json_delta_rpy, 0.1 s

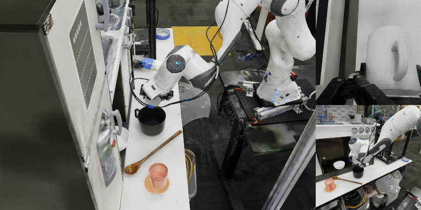R 638 104 135, 21 -44 -87, -95 12 -29, 68. Camera 741 1086 1069, -9 -71 -70, -99 13 0

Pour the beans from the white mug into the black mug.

{"arm": {"position": {"x": 0.3, "y": -0.3, "z": 0.5}, "rotation": {"roll": 0.0, "pitch": 0.0, "yaw": -0.2}, "grip": 0.32}}
